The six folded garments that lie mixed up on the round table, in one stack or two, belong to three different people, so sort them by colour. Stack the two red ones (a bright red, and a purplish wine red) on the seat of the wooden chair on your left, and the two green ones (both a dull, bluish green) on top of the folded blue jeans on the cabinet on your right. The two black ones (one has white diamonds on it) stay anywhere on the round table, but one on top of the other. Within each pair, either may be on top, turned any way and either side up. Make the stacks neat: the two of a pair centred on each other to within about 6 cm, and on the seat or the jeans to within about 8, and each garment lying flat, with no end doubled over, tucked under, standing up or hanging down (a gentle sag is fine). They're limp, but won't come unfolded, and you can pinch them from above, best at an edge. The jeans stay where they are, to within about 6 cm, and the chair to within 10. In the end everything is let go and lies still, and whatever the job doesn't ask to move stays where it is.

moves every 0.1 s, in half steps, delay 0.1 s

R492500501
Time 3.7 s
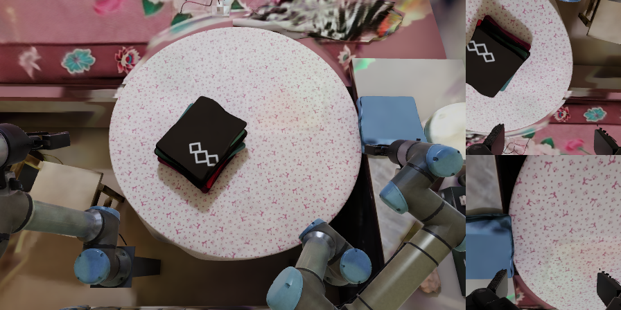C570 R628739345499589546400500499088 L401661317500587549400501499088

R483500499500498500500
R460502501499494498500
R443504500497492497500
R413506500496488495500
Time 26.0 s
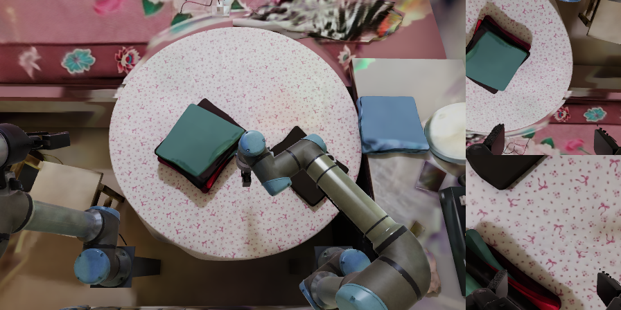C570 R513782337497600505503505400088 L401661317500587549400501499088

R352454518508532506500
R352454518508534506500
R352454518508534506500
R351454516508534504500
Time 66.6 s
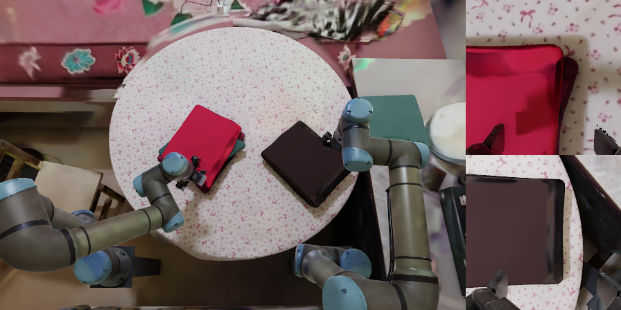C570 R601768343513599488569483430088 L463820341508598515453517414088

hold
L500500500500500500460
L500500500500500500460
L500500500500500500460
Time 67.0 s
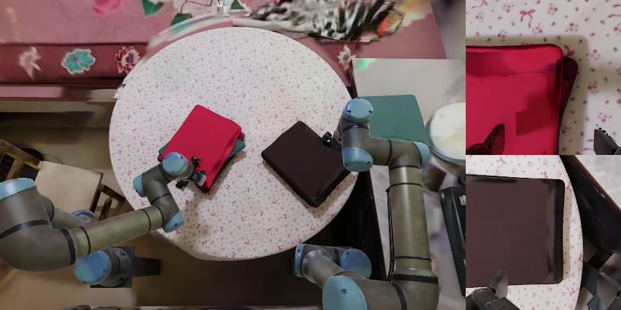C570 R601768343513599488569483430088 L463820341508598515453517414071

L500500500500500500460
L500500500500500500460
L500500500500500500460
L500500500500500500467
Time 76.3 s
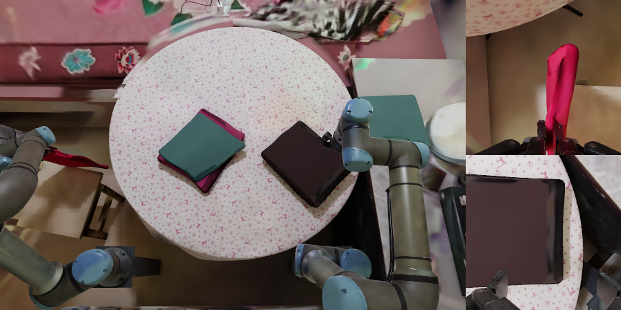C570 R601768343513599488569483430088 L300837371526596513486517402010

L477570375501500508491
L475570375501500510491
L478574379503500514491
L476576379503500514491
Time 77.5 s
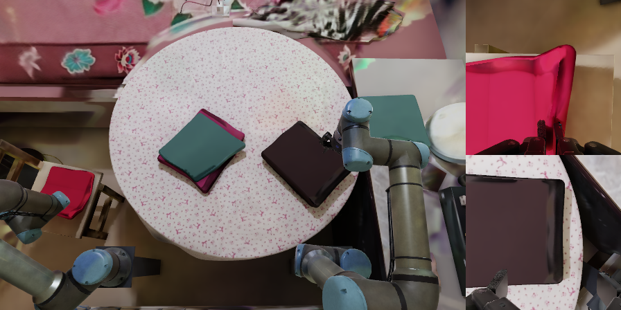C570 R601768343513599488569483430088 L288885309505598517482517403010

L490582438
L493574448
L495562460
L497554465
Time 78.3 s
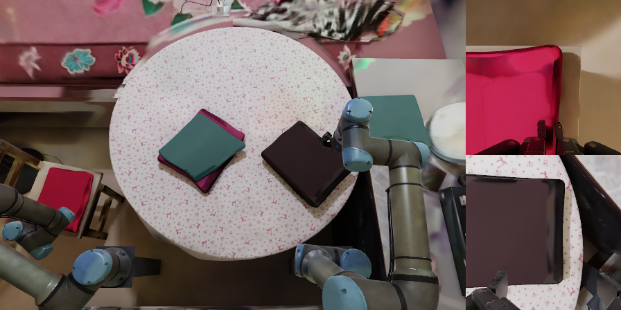C570 R601768343513599488569483430088 L286906295504598517482517403009

L501506497500500500522
L501500497500500500522
L502498499500500500522
L502500499498500501512
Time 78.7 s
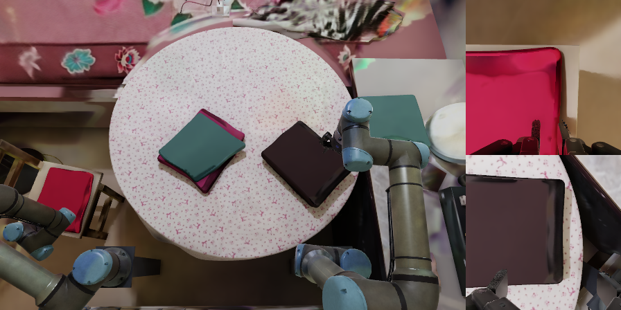C570 R601768343513599488569483430088 L286906295504598517482517403026

hold
hold
hold
hold
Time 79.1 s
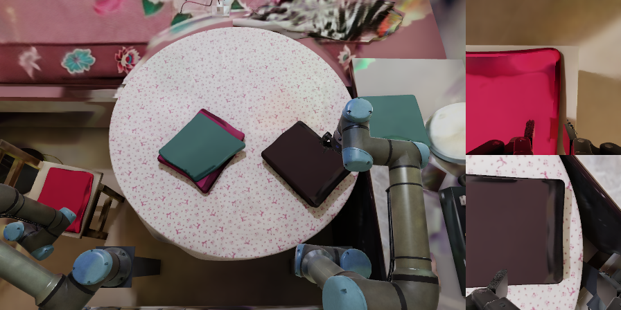C570 R601768343513599488569483430088 L286906295503599516482517403031

hold
hold
R493502504501504502500 L500490500500500500540
R486502509499506503500 L500482500500500500540
R467504522499514503500 L501458502500500500540
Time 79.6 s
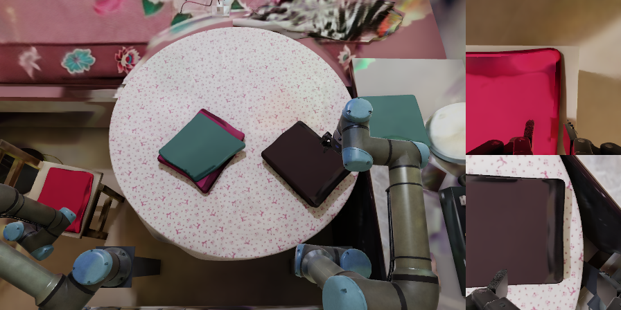C570 R600768343512599488568483429088 L286905295503599516482517403039

R453504529501518502500 L499442504500500500540
R426506544501530502500 L498412513500500500530
R412506553501536504500 L497398522500500500517
R389508567499544504500 L496372533
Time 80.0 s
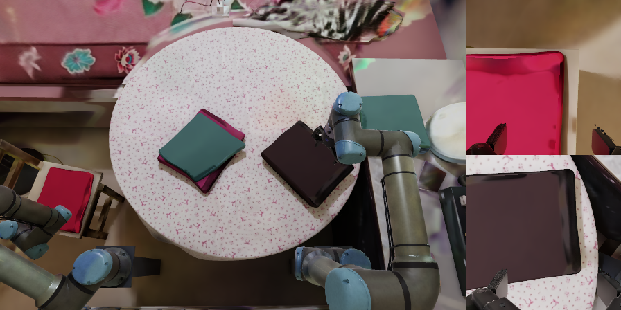C570 R590769349509599487558484420088 L286893296504599516482517403086

R379512572500548506500 L494360540
R367512581500552506500 L494348551
R365512581500554506500 L493350555
R363512582499554504500 L493364555
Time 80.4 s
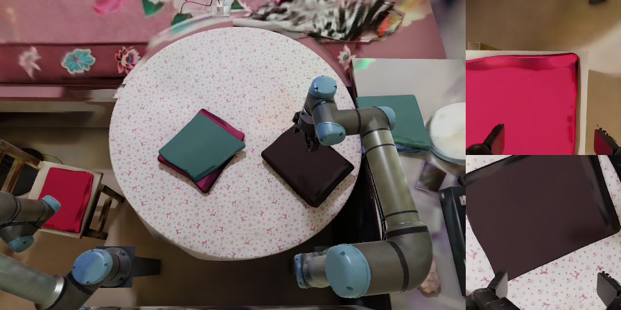C570 R568771363501599485531486406088 L285868304504599516482517403088

R363514582499554504500 L494380551
R363514582500554506500 L495408542
R363512582500554506500 L494424534
R363512582500554506500 L496452520
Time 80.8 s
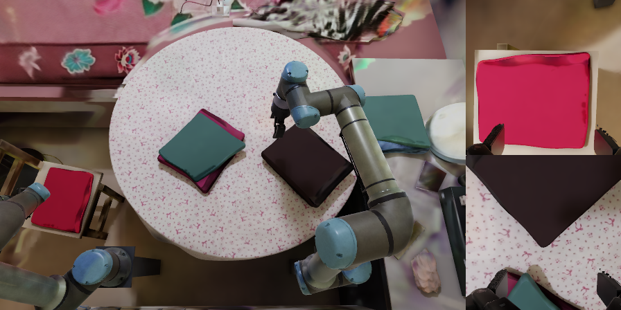C570 R539774380491599487494486401088 L284846313504599516482517403088

R364514584499554504500 L499466515
R365514581502554506500 L500486506
R367514581500552506500 L499494504
R381512572499548504500
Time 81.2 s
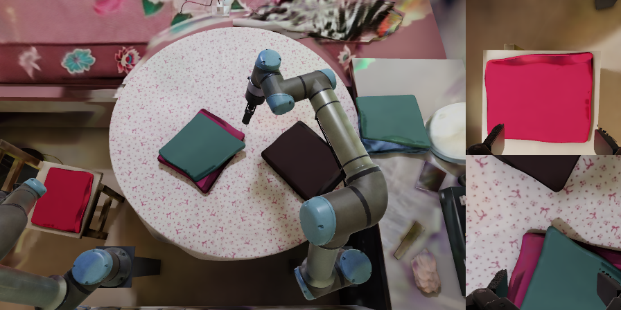C570 R517776393485598491465486407088 L284841315503599516482517403088

R395512565499542504500
R417508549501534502500
R432508542501526504500
R456504527499518503500
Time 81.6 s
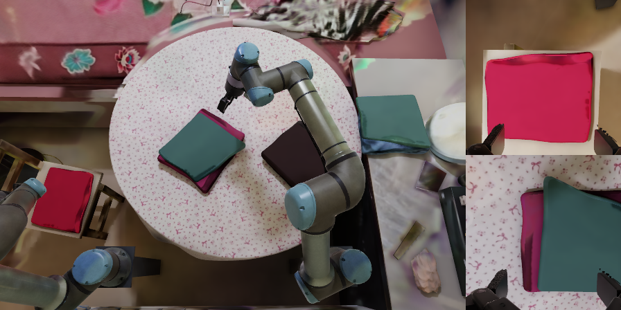C570 R497777405480598496442485420088 L284841315503599516482517403088

R470504518499512503500
R487502506
R494502502
hold
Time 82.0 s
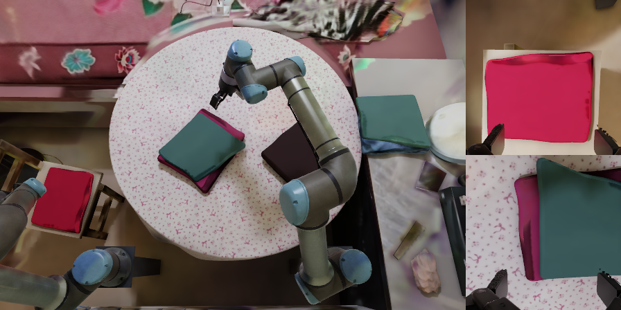C570 R494778407479598497438484423088 L284841315503599516482517403088

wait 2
R496506501
R494514502499500498500
R486536503497500497500
R480554503496500495500
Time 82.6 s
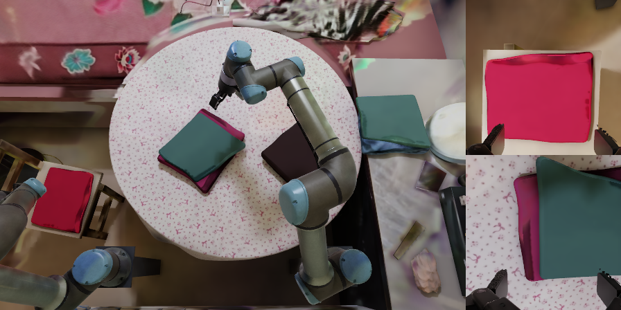C570 R493779407479598496438484423088 L284841315503599516482517403088

R470578504494500494500
R464592506493500492500
R458608508491500492500
R456616506493500492500
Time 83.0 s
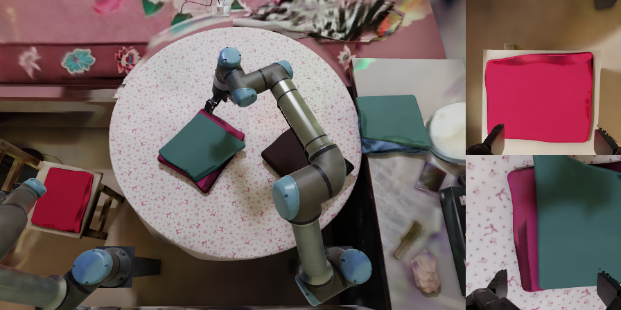C570 R487796408484598492437483424088 L284841315503599516482517403088

R460612505493500492500
R466606505493500492500
R476588504494500494500
R482578502
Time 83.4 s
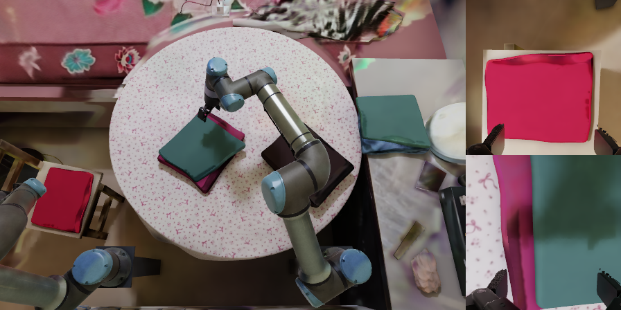C570 R480815409488599487436483425088 L284841315503599516482517403088

R490554501
R496542501
R500526500
R500518500
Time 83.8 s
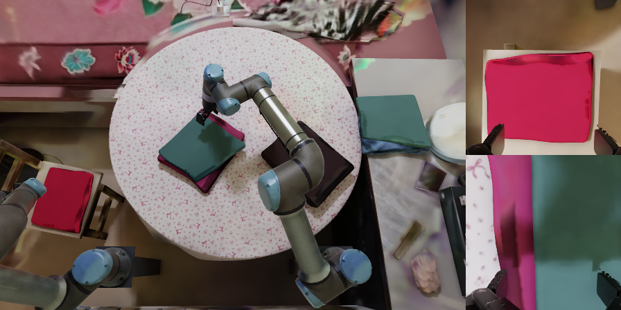C570 R479822409489599487436483425088 L284841315503599516482517403088

R500510500
R500506500
R500504500
R500504500
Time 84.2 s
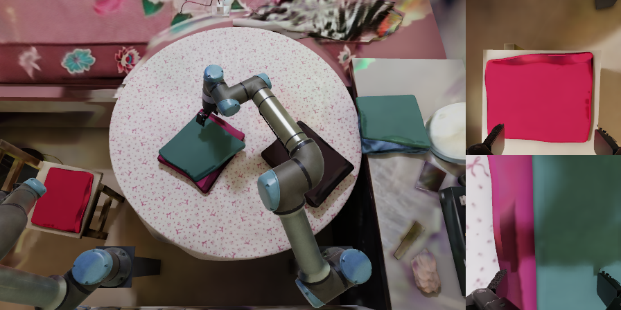C570 R479823409489599487436483425088 L284841315503599516482517403088

hold
hold
hold
hold
R500500500500500500460
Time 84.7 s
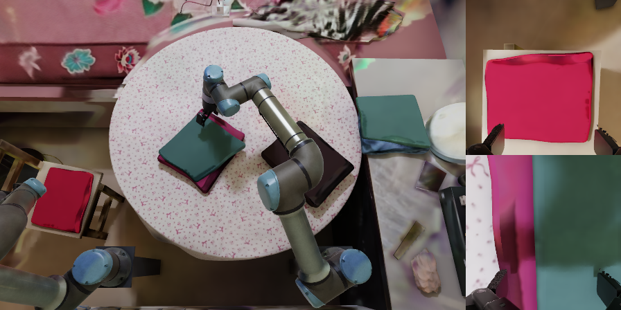C570 R479824409489599487436483425088 L284841315503599516482517403088

R500500500500500500460
R500500500500500500460
R500500500500500500460
R500500500500500500460
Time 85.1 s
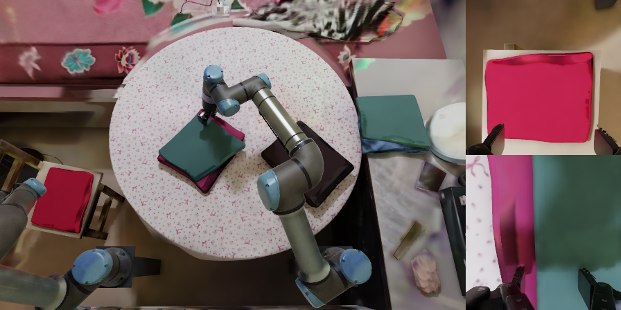C570 R479824409489599487436483425051 L284841315503599516482517403088

R500500500500500500460
R500500500500500500466
R499500498500500500481
R499502498498500501490
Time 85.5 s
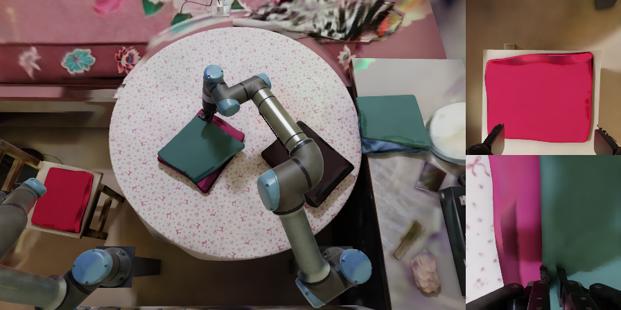C570 R479824410489599487436483425010 L284841315503599516482517403088

R499502498498500501491
R499500498500500500490
hold
hold
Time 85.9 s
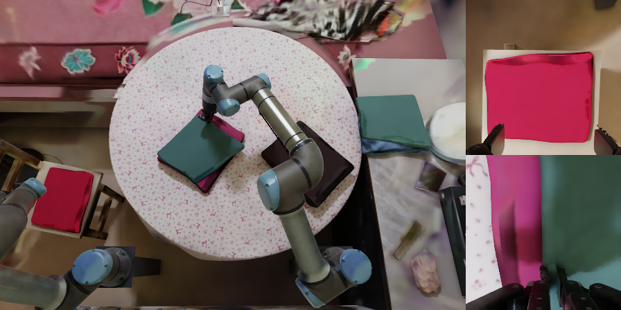C570 R478824409489599487436483425010 L284841315503599516482517403088

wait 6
R500492500
R500484500
R499464496
R496446495
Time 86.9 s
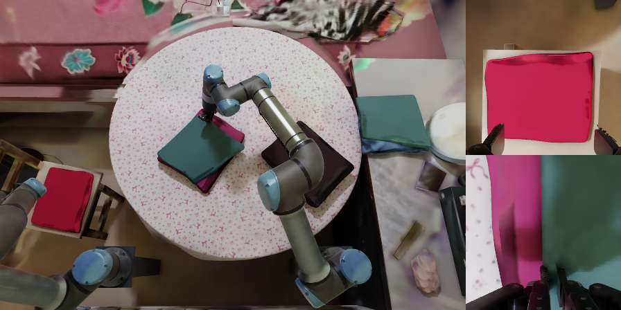C570 R479822409489599487436483425010 L284841315503599516482517403088

R495422491
R495406491
R493388485501500502491
R492378482501500504491
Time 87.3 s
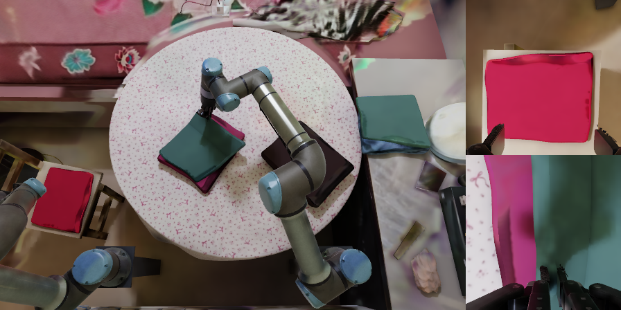C570 R478806407489599487436483425010 L284841315503599516482517403088

R486372471505500509491
R485370467508500512491
R481368456514500516491
R480368452516500518491
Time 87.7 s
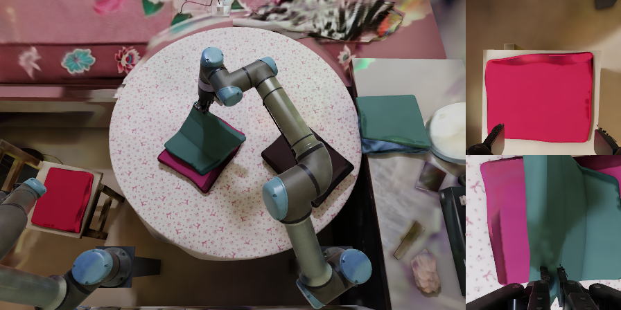C570 R475783401483598491437482424010 L284841315503599516482517403088

R477366444517500520491
R477366444517500520491
R478374446517500520491
R479382450517500520491
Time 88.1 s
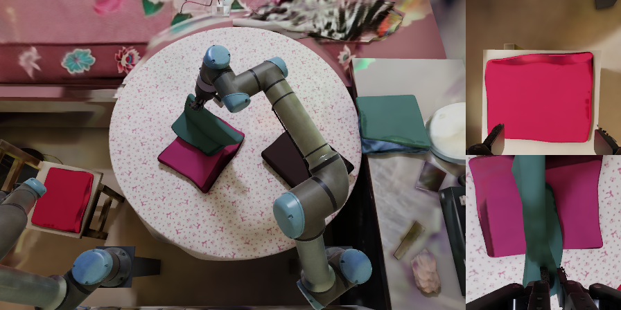C570 R471758391471596502439483422010 L284841315503599516482517403088

R482404460514500516491
R487420467511500513491
R490448478507500508491
R493464485504500505491
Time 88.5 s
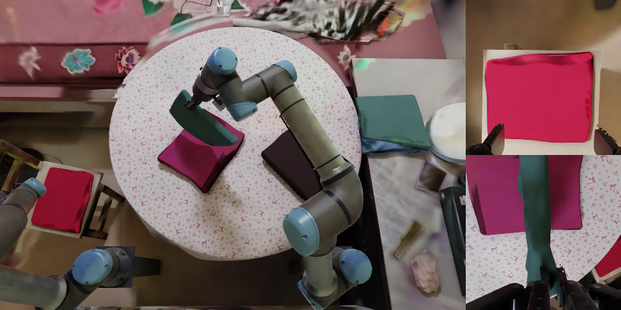C570 R469744385463593508440484421010 L284841315503599516482517403088

R496486495
R499492498
hold
hold
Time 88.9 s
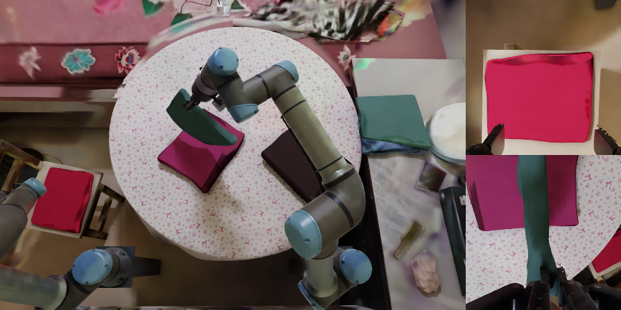C570 R468742383462592509441484421010 L284841315503599516482517403088

hold
hold
hold
hold
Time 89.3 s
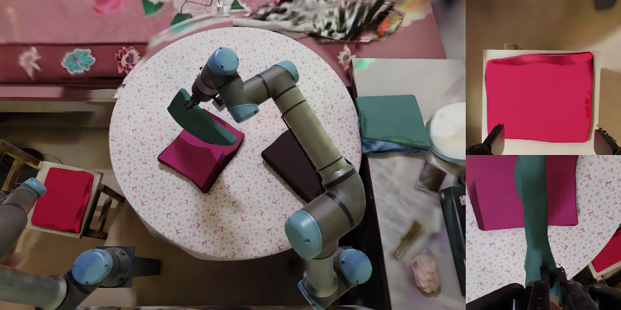C570 R468741383462592509441484421010 L284841315503599516482517403088

hold
hold
hold
hold
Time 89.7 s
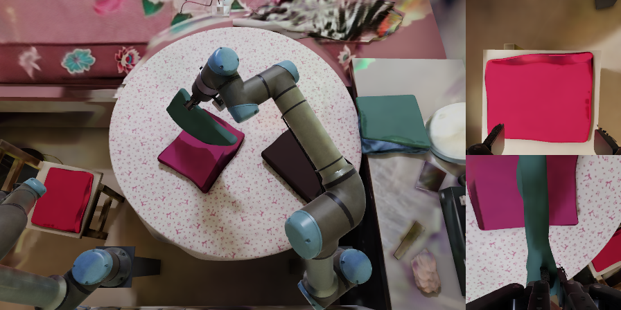C570 R468741383462592509441484421010 L284841315503599516482517403088

hold
hold
hold
hold
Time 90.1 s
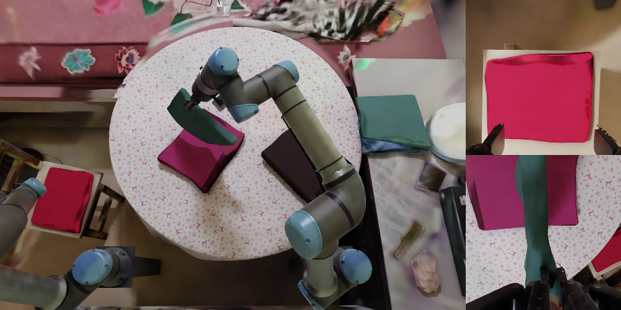C570 R468741383462592509441484421010 L284841315503599516482517403088

R506500500
R512502498501502502491
R529500499501504502491
R540498501501506502491
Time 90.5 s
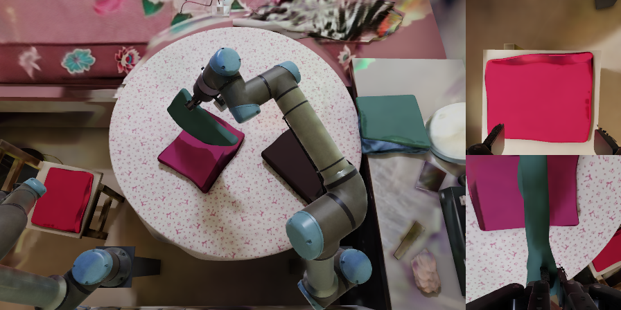C570 R470741383462592510440483421010 L284841315503599516482517403088

R563496504500510500491
R573498505500512500491
R597498505500514500491
R608496508500516500491
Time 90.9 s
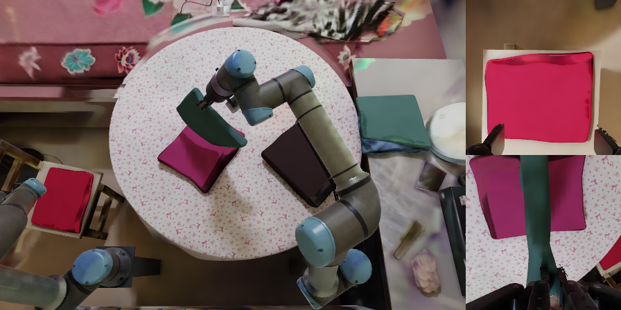C570 R481741384462592512436483425010 L284841315503599516482517403088

R629496507500518500491
R640494508500520500491
R653496510500522500491
R655494509500522500491
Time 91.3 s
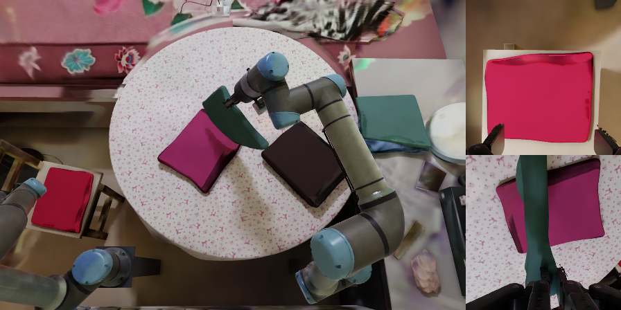C570 R505740385464592517427483433010 L284841315503599516482517403088

R658496510500522500491
R657494509500522500491
R658496510500522500491
R657496509500522500491
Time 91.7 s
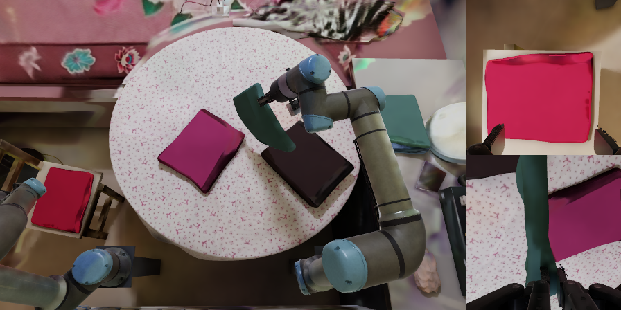C570 R534739387466592522419483444010 L284841315503599516482517403088

R657496509500522500491
R657496509500524500491
R659496508500524500491
R659496510500522500491
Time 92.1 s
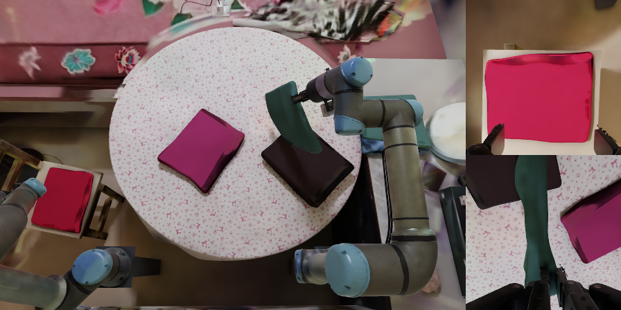C570 R563738389470592527411483457010 L284841315503599516482517403088

R659496508498522501491
R658496510498522501491
R657498509498522501491
R658496510500522500491
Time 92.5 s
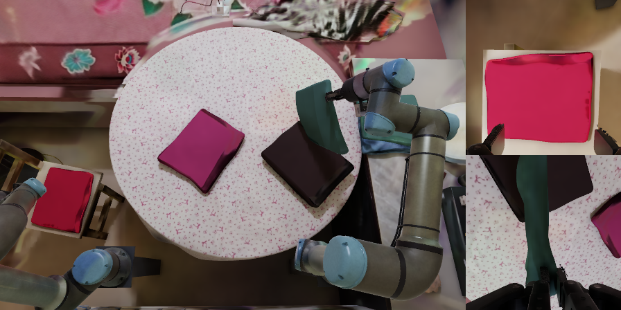C570 R596738391474592530406483472010 L284841315503599516482517403088

R656498511500522500491
R654500514500520500491
R649512517500518500491
R649516522500516500491
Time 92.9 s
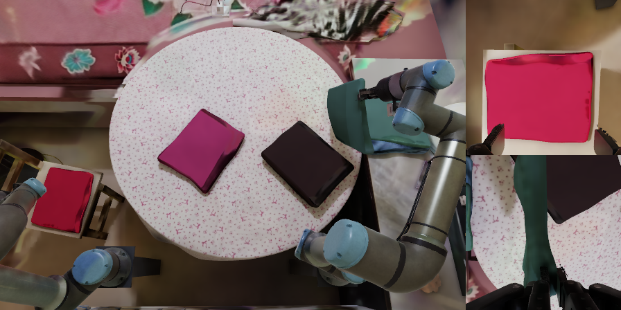C570 R625738393479592534403483484010 L284841315503599516482517403088

R642524526500514500491
R641528531500510500491
R634540533498508501491
R631544538498506501491
